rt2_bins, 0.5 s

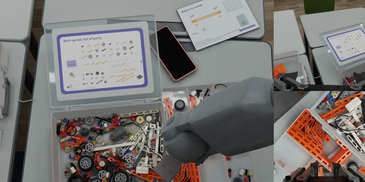R 330 -63 103, 12 -13 -99, 71 70 -1, 23. L 304 438 322, 76 -31 -57, -39 -92 -1, 101. Camera 117 82 1223, 32 -2 -95, -6 -100 0

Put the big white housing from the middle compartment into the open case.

0 137 97 112 104 131 177 194 128 128 128 128 128 128 0
